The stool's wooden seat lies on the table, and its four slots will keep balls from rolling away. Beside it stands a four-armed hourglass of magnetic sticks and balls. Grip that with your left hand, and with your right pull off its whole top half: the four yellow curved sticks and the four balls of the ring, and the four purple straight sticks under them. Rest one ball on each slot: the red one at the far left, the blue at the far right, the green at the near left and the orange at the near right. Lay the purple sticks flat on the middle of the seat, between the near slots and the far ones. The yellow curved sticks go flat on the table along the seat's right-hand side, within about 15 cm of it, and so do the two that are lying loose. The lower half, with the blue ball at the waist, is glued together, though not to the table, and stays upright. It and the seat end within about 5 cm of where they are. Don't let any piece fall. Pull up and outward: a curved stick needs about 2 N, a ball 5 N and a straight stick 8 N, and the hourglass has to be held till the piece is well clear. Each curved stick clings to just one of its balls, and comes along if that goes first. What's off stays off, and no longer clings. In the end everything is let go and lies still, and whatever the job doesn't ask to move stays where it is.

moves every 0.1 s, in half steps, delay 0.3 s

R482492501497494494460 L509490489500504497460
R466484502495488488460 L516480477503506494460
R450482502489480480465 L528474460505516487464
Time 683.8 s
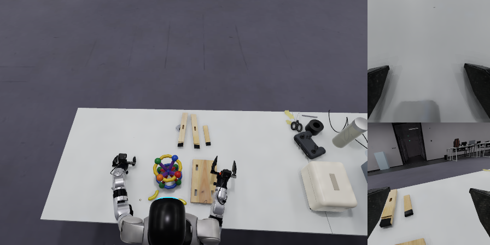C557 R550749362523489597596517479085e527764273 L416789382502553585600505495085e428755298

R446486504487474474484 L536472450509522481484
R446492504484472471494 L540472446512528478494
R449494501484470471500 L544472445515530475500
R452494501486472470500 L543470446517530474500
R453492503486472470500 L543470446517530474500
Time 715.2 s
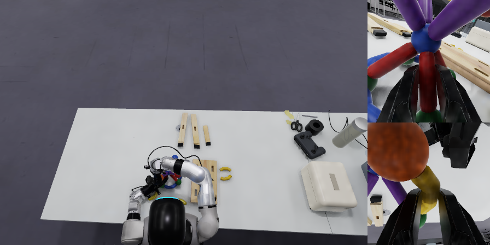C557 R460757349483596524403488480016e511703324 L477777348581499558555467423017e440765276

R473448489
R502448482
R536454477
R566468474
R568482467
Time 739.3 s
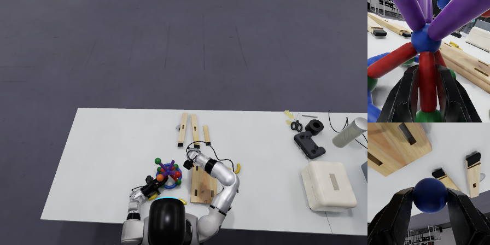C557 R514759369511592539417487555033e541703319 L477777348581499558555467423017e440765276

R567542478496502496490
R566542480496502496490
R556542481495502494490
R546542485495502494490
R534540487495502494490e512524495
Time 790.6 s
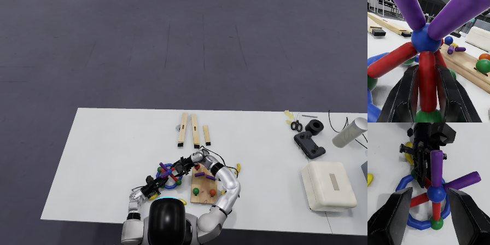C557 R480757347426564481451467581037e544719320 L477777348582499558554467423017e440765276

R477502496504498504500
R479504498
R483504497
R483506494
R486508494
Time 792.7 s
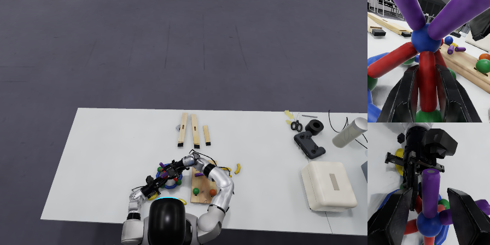C557 R470763345424562481450464579037e538723322 L477777348582499558554467423017e440765276

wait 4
R500498500500500500462
R500498500500498500462
R499498499500500500477
R497496497500500500484
R493488490500500500484
R489480483500498500484
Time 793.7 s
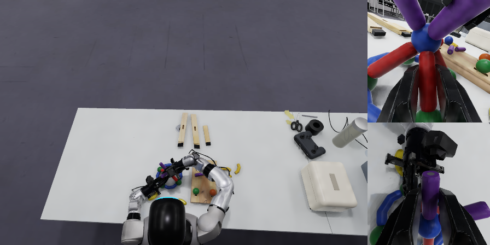C557 R470762345424562480450464578016e539722322 L477777348582499558554467423017e440765276

R481462468500500500490
R470446456500500500490
R497456456499504493490 L498504504
R538492473495516480490
R567518492494526470490
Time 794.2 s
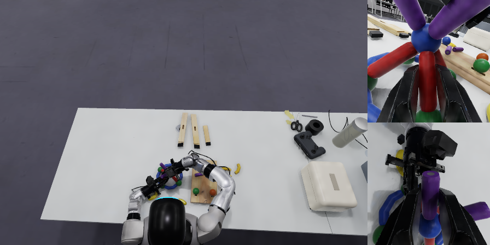C557 R468757341424563481450463579016e541719321 L477777348582499557554467423017e440764276

R570530495493526466490
R572536501493528463490
R575538504491528461490
R576538506491530461490
R578538507491530461490
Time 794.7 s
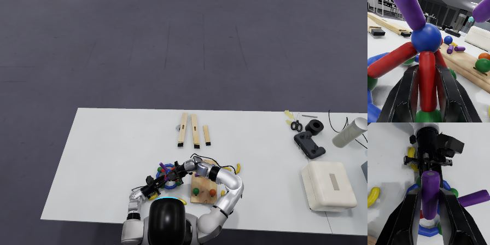C557 R480758340436577492458474587016e546711318 L477777348582499557554467423017e440764276

R580538507491530461490
R579538506493530463490e507498493
R579538506493530463490e506502495
R579536508494530462490
R570532511496530460490
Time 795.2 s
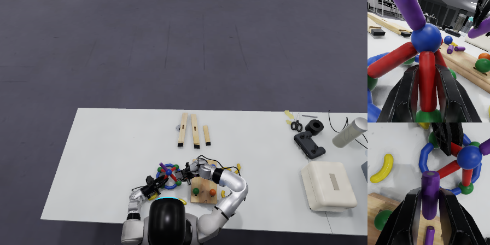C557 R495765341458591498471488595016e549707315 L477777348582499557554467423017e440764276

R565534508496530460490
R552536506496530460490
R545536504494532462490
R532534503495528469490
R528532504498524474490
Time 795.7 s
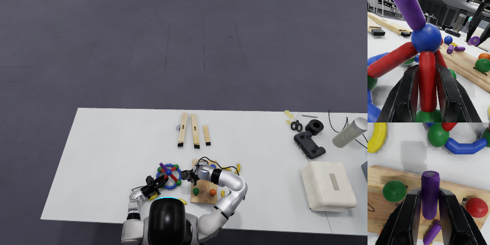C557 R508772343484599501489497599016e547707317 L477777348582499557554467423017e440764276

R520520504499514484490
R514518501499508490490
R513518502499504496490
R510516499
R510514502
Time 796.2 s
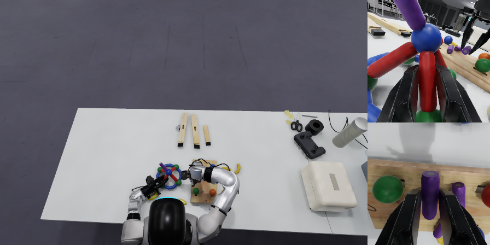C557 R511777343499600500502500600017e542710321 L477777348582499557554467423017e440764276

R507516502
R508516503
R510516502
R510518502
R508514500
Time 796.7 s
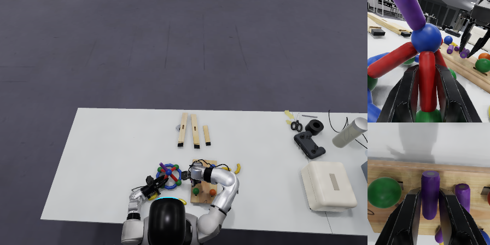C557 R511780343499600499503501600017e541711321 L477777348582499557554467423017e440764276

R507508502
R508504503
R508504503
R507504502
R508504500
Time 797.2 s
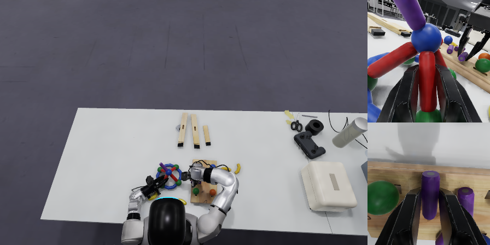C557 R511781343499600499503501600017e541713321 L477777348582499557554467423017e440764276

R506504500
R506502500
hold
hold
hold
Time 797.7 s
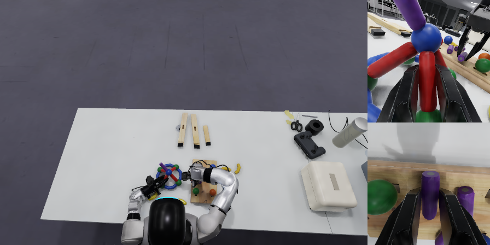C557 R512782343500600500503500600017e541713321 L477777348582499557554467423017e440764276

R500500500500500500514
R500500500500500500514
R500480500500500500512
R500458500
R493422501500502506500
R483400499497504514500
R460412507495510527508
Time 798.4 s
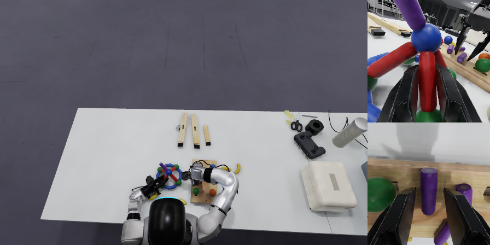C557 R513779344501600502503498600029e542710321 L477777348582499557554467423017e440764276

R442438513493514537508
R426462520491518544505
R423468526493518545500
R423470528494518546500
R422470531497518547500
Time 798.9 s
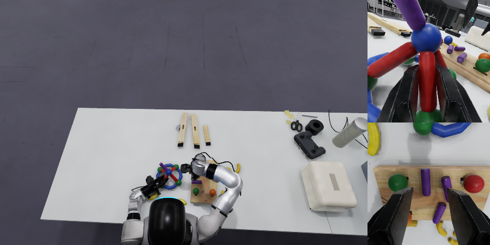C557 R506763346484599499511503599037e543704319 L477777348582499557554467423017e440764276

R422468531497518547500
R423468528497518547500
R423468528497520547500
R423468528497520547500
R427474524497518547500
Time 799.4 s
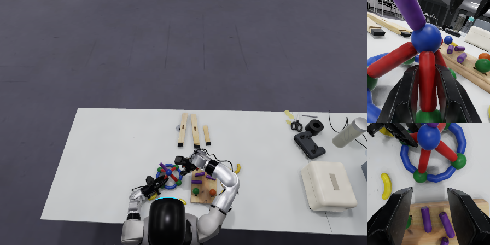C557 R491760352454589499523513596037e541709321 L477777348582499557554467423017e440764276

R433480522495518548500e496552504
R441488516497514538500e494550503
R449490515500510530500
R468486513505506517500
R474492508504502510500
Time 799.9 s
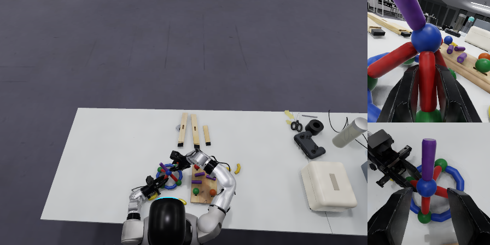C557 R478760355430572503531527591037e539717322 L477777348582499557554467423017e440764276

R474496505503500506500
R477496502501498507500
R483498502
R484500501
R486500499
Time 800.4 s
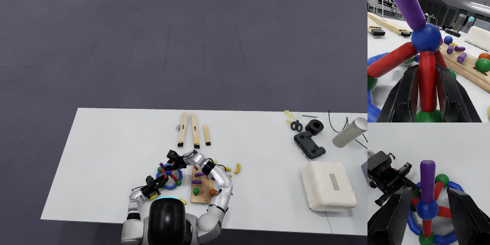C557 R473761357426567506532527591037e537722323 L477777348582499557554467423017e440764276

R484500501
R484502501
R486500499
R487500501
R484502501
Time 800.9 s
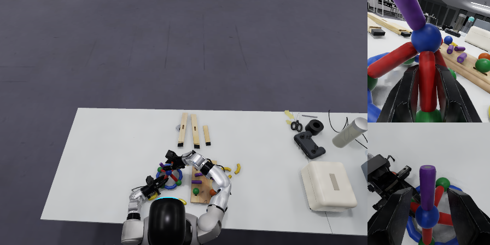C557 R471762358426567506532528591037e536723323 L477777348582499557554467423017e440764276

R486500499
R489496500
R493494498
R493494498
R493492498
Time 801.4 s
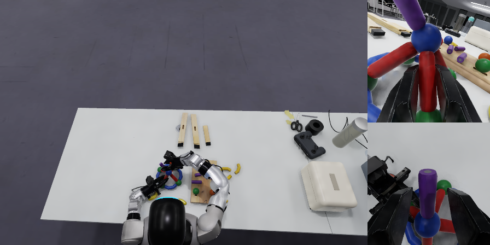C557 R469764358426567506532527591037e534724324 L477777348582499557554467423017e440764276

R493492498
R493492498
R496494498
R497494500
R497494500
R499496501
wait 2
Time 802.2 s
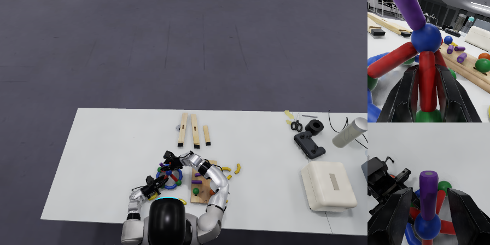C557 R469763358425566506532527591037e534724324 L477777348582499557554467423017e440764276

hold
R501498499500500500463
R503494497500500500463
R501494499499500499477
R500492500499500499484
R491484505500500500484
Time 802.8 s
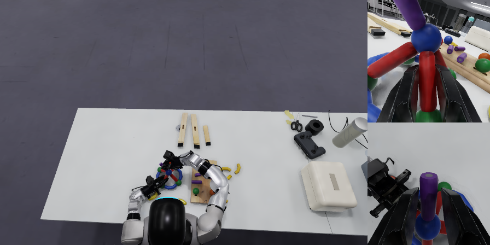C557 R469763358425566506532527591017e534724324 L477777348582499557554467423017e440764276

R485476511501500501484
R474460519
R462444527
R494452514503496500490 L503504494
R541484500502496490490 L503500494
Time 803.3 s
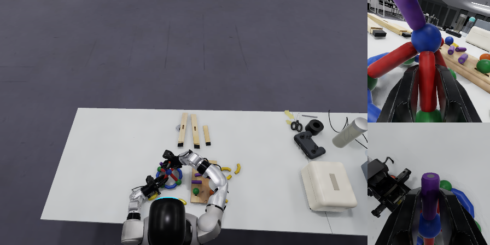C557 R468762359428569506534528590017e533722324 L476776349581498559555468423017e440765276

R578518484499494479490 L503500494
R576528473501490475490 L502500496
R575534469501488469490
R578534469501488469490
R578534469501488469490
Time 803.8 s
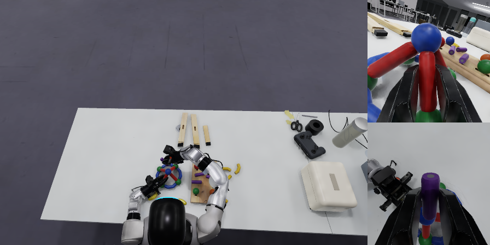C557 R474755360430571505530523592017e534716324 L476777349581499558555467423017e440765276

R579530473502488470490
R577530472502486470490 L500500500500500500518
R579530473502488470490 L500498500500500500518
R579530473502488470490 L500498500500498500514
R576530473502488470490 L501490504
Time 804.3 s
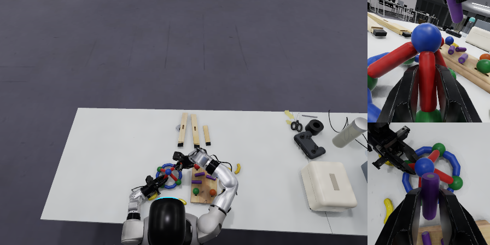C557 R490760353446584501526516595017e542713320 L477777348582500558554467423019e440764276

R577530474504488469490 L485490492
R579530473502488470490 L468492480
R572528477502488473490 L449490466
R563526480502490476490 L433488461
R557524482502492479490 L428488458
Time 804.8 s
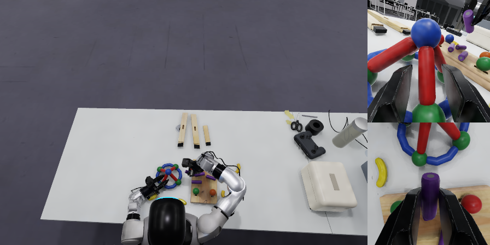C557 R506764348464593499519508598017e549710316 L475778346582501558554466423033e439764273

R539518489501496486490 L451484477
R547520486501494483490 L455482490504490502500
R559526481501492477490 L451480494504482504500
R569532477502490470490 L434476499502470511500
R563534480502488470490e513510488 L426470506504462516500
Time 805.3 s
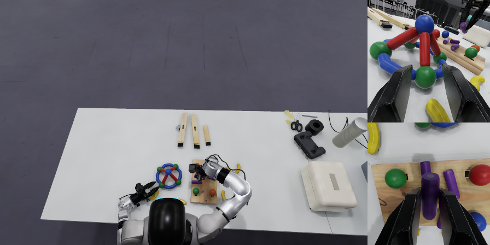C557 R515768344476597499513504599017e553708312 L464777338581501558555466424033e434762266

R551534485502488470490e507514496 L422466510505456517500
R541534489502490473490 L422466510505454517500
R527528497504494480490 L422466510504454519500
R521532494501498486490 L420466508504454519500
R517530495499500490490 L420466508504456519500
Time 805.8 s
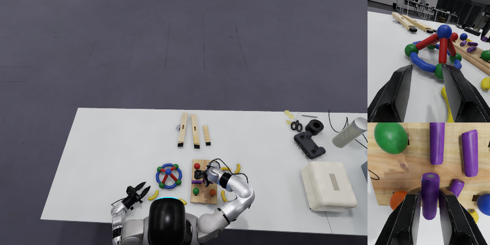C557 R526773341494600500505500600017e555709310 L449774338563509577576473441033e434759259

R514528495499500493490 L419468507504454519500
R513526496 L423470503502458517500
R511522498 L433474502502462517500
R510518499 L443480501501468516500
R511514498 L462486500501480510500
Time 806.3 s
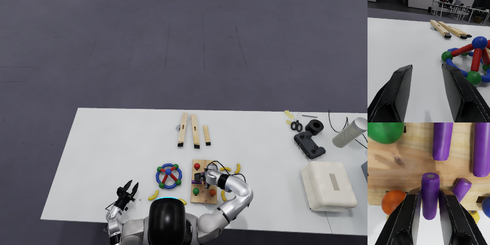C557 R527778340499600500502500600017e554711311 L434768340534514593594484468033e435757254

R511514498 L466488499500484508500
R510514496 L468490497500484508500
R510514496 L468488497500484508500
R510512496 L470490498501484507500
R510512496 L473490498500486506500
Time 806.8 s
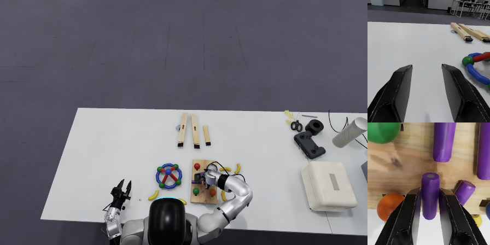C557 R528780340499600500502500600017e554712311 L426765341519516597598491482033e436757252

R510512496 L473490498501486507500
R510512496 L473490498500486508500
R510512496 L477492496501488507500
R510510496 L483494497498492504500
R510510496 L489496497
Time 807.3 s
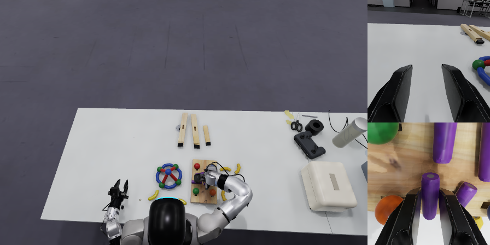C557 R527780340499600501502500600017e554713311 L422764341510516598599494491033e437757252

R510508496 L489496497
R510508496 L492496497
R509506497 L492496497
R507504499 L493496498
R504502499 L494500497
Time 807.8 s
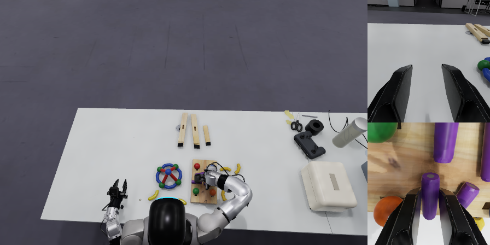C557 R528781340500600500502500600017e554713311 L421763341507518598600495493033e437757252

hold
hold
hold
hold
R500500500500500500514 L482476501501492504500
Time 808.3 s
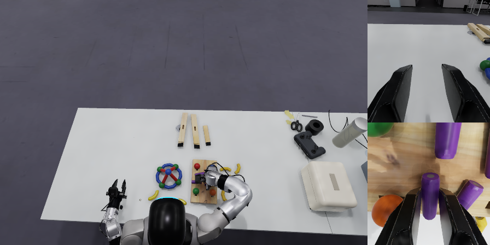C557 R529782340501600500503500600017e554713311 L420763340506517598600496494033e436757252

R500500500500500500514 L466452502501484507500
R500480500500500500511 L473458500501488504500
R500460500 L490476501
R493436496500500503500 L497494500
R486426491
R483432491500500506500
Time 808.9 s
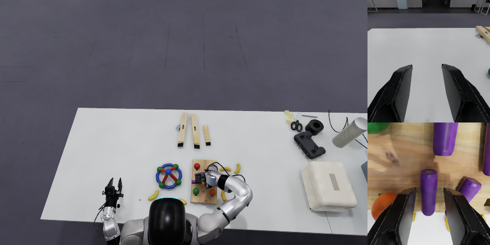C557 R529779340501600501503499600029e554712310 L415758340499517598600499501033e435756252

R465452478502500511517
R447470467505500520517
R432484459506498524510
R428494458506498524500
R431504458508496520500
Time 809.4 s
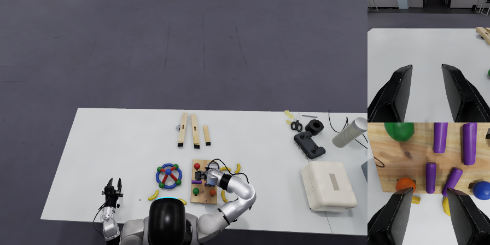C557 R525767337496600503504497600044e555707308 L415757340499517599600499501033e434756252

R429508459508496517500
R432514462505494514500 Le492492494
R432518465502494511500 Le492492494
R437524471503492506500
R440530474500492503500 L501506499
